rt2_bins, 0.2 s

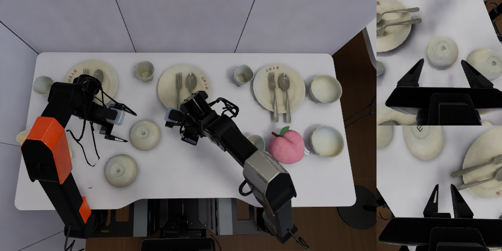R 322 -2 81, 16 43 -89, 95 -30 2, 25. L 324 183 72, -18 -69 -70, -97 26 0, 93. Camera 152 -2 850, 23 -2 -97, 1 -100 2

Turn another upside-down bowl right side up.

0 124 140 126 132 127 129 184 128 128 127 128 128 128 0
